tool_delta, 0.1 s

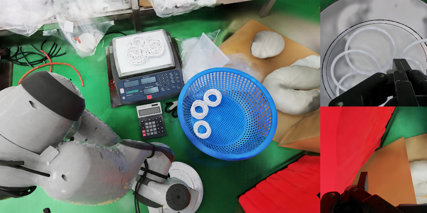R 464 564 -51, 35 88 32, -71 3 70, 89. L 40 919 -3, -3 100 8, -34 -8 94, 4. Camera 963, 0 93 38, 100 0 0

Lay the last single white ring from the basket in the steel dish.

L498466503510500500496
